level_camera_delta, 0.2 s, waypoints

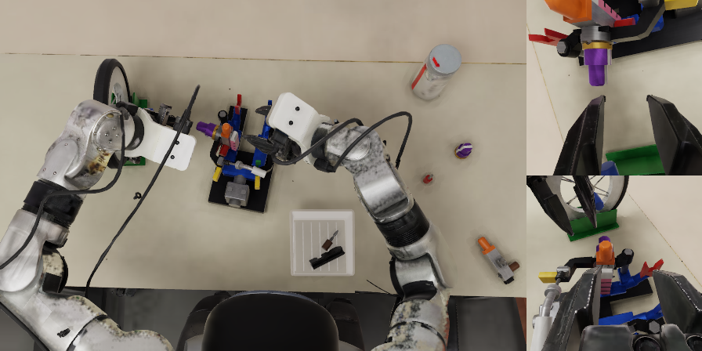R -9 790 274, -80 47 38, 41 -5 91, 37. L -123 830 267, 48 85 21, -33 39 -86, 28. Camera 938, 0 97 25, 100 0 0

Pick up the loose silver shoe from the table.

R553501513495507503501 L499509481501503498501
